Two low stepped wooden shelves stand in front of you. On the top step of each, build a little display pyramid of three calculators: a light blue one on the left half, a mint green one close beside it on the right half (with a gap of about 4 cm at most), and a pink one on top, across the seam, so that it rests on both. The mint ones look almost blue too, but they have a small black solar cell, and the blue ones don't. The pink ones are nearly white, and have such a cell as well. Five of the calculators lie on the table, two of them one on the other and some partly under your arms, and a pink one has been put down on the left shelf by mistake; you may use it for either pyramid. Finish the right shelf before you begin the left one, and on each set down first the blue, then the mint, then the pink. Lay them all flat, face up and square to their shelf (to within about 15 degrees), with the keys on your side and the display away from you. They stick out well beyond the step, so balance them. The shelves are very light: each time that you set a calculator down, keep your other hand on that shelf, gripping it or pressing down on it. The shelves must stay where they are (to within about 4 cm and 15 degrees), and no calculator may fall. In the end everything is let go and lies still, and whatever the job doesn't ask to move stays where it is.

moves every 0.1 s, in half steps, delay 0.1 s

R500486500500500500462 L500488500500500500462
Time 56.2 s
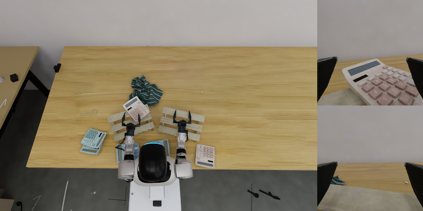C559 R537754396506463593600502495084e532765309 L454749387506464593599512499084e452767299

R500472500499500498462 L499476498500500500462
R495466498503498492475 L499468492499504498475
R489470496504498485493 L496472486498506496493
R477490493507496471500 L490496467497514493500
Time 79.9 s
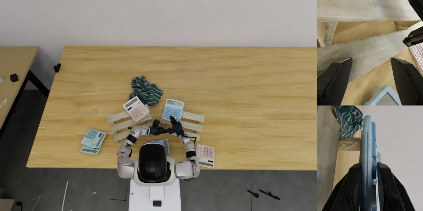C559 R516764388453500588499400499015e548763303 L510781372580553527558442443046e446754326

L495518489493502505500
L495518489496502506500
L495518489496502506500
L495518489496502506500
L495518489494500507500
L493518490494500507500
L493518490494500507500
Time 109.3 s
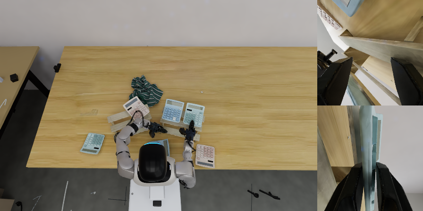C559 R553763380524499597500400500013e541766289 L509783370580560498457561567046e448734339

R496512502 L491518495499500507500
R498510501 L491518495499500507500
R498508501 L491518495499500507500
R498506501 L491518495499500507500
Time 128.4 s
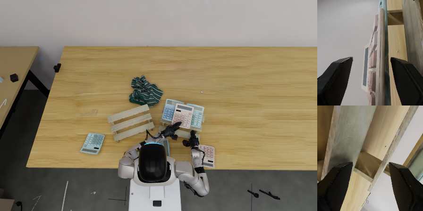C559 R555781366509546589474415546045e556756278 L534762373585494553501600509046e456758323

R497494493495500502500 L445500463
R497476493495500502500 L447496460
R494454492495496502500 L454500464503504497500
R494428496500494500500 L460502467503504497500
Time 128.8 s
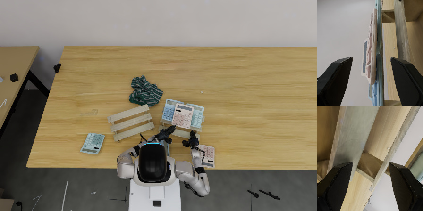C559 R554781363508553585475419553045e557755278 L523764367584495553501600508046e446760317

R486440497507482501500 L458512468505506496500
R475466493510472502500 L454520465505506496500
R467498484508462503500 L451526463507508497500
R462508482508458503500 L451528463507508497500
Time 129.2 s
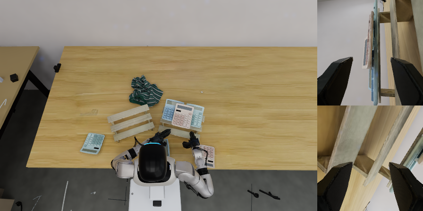C559 R552777361498554584469419551045e560751276 L516767362586492551502599511046e439760313

R459512481509454505500 L449526463505510498500
R457512482507452506500 L447526464504508498500
R456512480507452506500 L442528467504508500500
R454512479505452507500 L442524467504508500500
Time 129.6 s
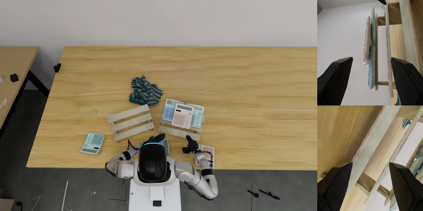C559 R544782355471553580457418539045e565745275 L506771355589489545504599515046e432757308

R455510476503452507500 L439524470503508503500
R455508478502452505500 L437522471503508503500
R455504478501452508500 L435520472504508505500
R455502478501452508500 L435518472502508505500
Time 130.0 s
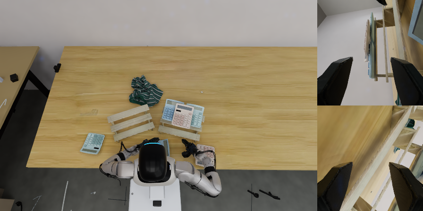C559 R537785350448553568450417527045e568742279 L496774351591489540504598519046e426753305

R458498479501452508500 L434516474502508505500
R458496479499452507500 L432514475502506505500
R458490479499452507500 L429514477503506507500
R457488477497454508500 L427512477502506510500
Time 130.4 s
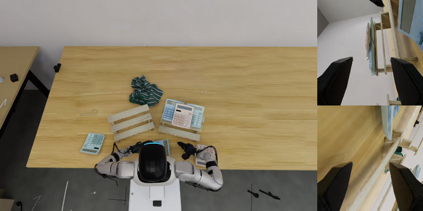C559 R530786347432552551448416515045e570741286 L486775347593490535502598522046e421749304

R458482479495454509500 L430510480502508510500
R464480483495458509500 L436508482501506508500
R475482489496470506500 L449506488501504506500
R480482489498476505500 L455504491501502506500
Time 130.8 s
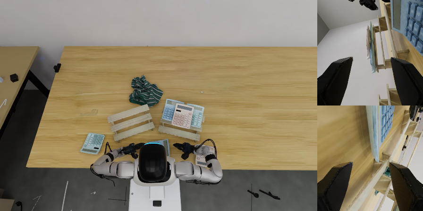C559 R523784342418551527448415504045e571741294 L475776343595493529499597525046e418744303

R482478495500480504500 L460504493501502506500
R485476500501480506500 L463504494499500507500
R487478501501484506500 L465506496499500507500
R488480503502488505500 L468504497501498506500
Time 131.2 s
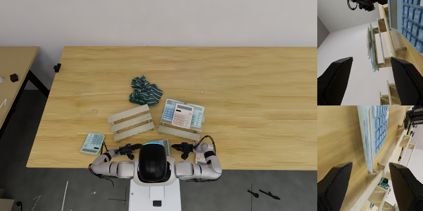C559 R520783340415550517449414500045e571741298 L471776342596495527498597525046e417742303

R491480504502492505500 L475506498
R491478508504492505500 L475506498501498506500
R489478509502490505500 L473506499499498507500
R488476507502488505500 L471506498499498507500
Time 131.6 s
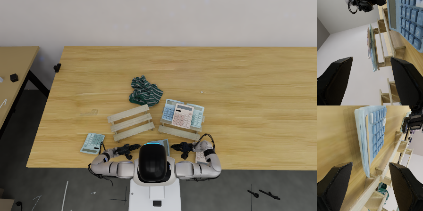C559 R519782339414550511449414499045e570741300 L468776341597496526497596526046e416741303

R490480507502492505500 L476504500
R492484508504498505500 L483504501
R496484511505500507500 L486504502
R495484513507500506500 L486506502
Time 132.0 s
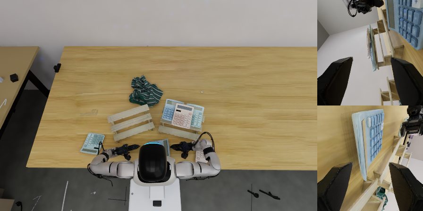C559 R518781339414551506449414498045e570741302 L467776341597497525496596526046e416740302

R495482513507500506500 L487506501
R496484515507502506500 L488506503
R497486512504502505500 L492504501
R498488510504502505500 L494502501
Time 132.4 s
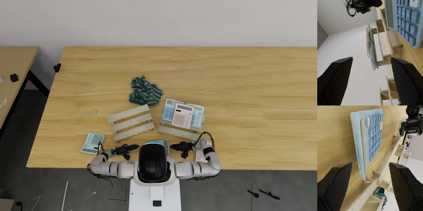C559 R518780339413549507451413497045e570741302 L465776341597498526495596526046e415740302

R499492507 L496502502
R502496504
hold
hold
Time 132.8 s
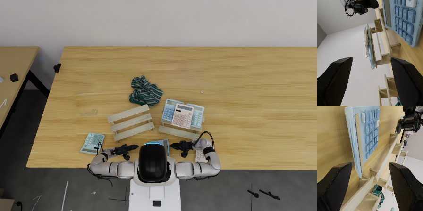C559 R518779340412548508452412496045e570741303 L465777341596499526494596526046e415740302

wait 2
R497510499
R493520499
R482540499
R474556496500502500500
R481544495
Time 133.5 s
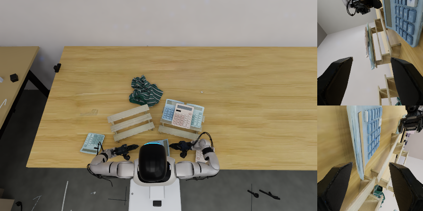C559 R515784341412547509453412496045e569744303 L465777341596499527494596526046e415740302

R481536497
R479532496
R478526494
R479518496
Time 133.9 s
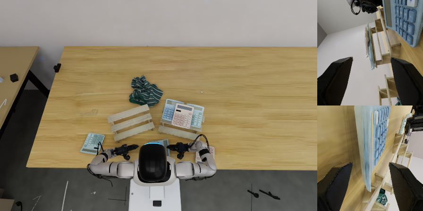C559 R512788341412547510453412496045e566747303 L465777341596499527494596526046e415740302

R475512498
R471510498
R471504499
R477504497
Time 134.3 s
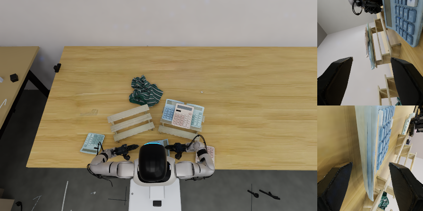C559 R509791341413548511451413496045e564750303 L465777341596499527494596526046e415740302

R477502497
R477502497
R474504496
R479504496
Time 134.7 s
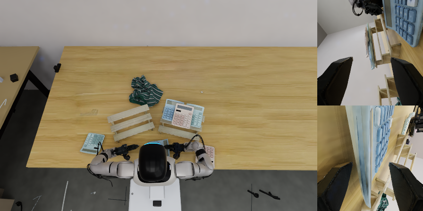C559 R507791342413547511452412496045e563751304 L465777341596499527494596526046e415740302

R484504494
R490504493
R492504492
R492504492
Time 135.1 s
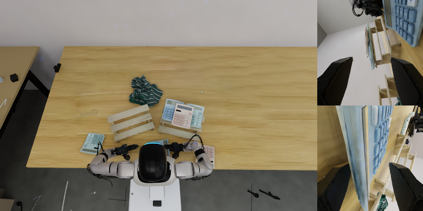C559 R505791342413547511452412496045e563752304 L465777341596499527494596526046e415740302

R492504492
R495504493
R498504495
R500504496
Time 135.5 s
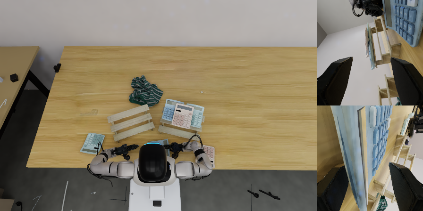C559 R504791342412547511453412495045e562752304 L465777341596498527494596526046e415740302

R500502496
R501502497
hold
R501502497500500500460
R501502497500500500460
R499494503502502504468
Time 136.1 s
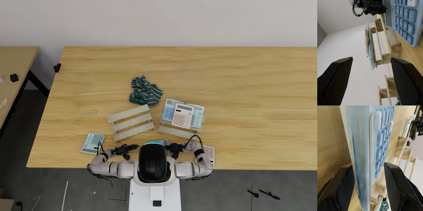C559 R504792340413549509451413496025e562752304 L465777341596498527494596526046e415740302

R499492507502502504483
R499492507502502504483
R498494505501502502483
R498476505
R498458505
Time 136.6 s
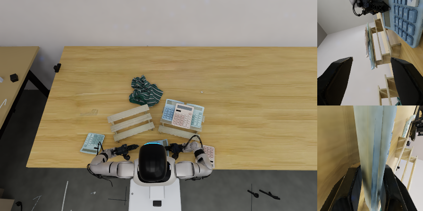C559 R505792341413549510451413496017e563751304 L465777341596498527494596526046e415740302

R492436508506496504490
R490428511508490503490
R478434525517480504490
R470444537524472505490
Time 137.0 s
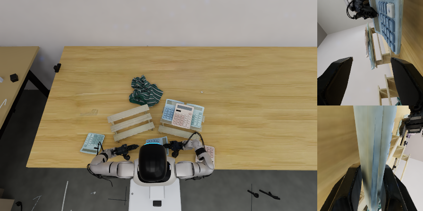C559 R503781343412547508452413489017e563749308 L465777341596498527494596526046e415740302

R467460540528466503490
R470474535526466500490
R479484527519474498490
R486490519513482499490
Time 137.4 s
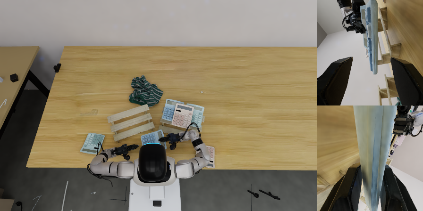C559 R497773350410544500459415468017e560747317 L465777341596498527494596526046e415740302

R496498511506490499490
R498500505504494498490
hold
hold
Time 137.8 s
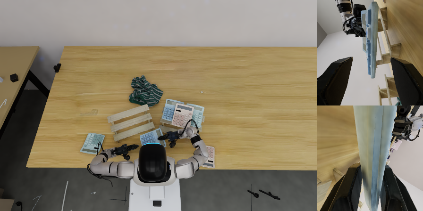C559 R496773351410544496461416462017e558746321 L465777341596498527494596526046e415740302

R499498503
R497498503
hold
hold
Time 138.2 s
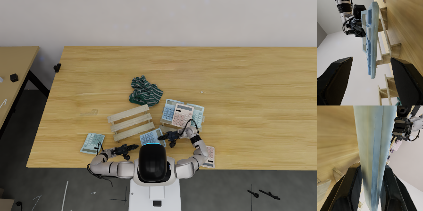C559 R496773352410544496461416462017e558746321 L465777341596498527494596526046e415740302

hold
hold
L507500501501502497500
L513502505
L523504507503504497500
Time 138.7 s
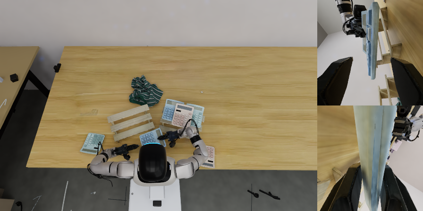C559 R496773352410544496461417461017e558746321 L466776341596497526495596526046e416740303

L530508509503504497500
L534508507
L530506504
L526504504
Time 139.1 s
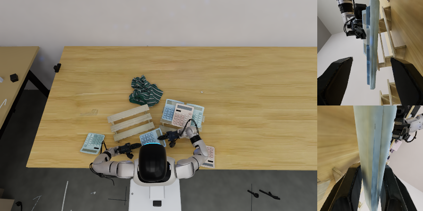C559 R496773352410544496461417461017e558746321 L470777343597494525498596528046e418743304

L526498504
L521498504
L519498503
L519496505
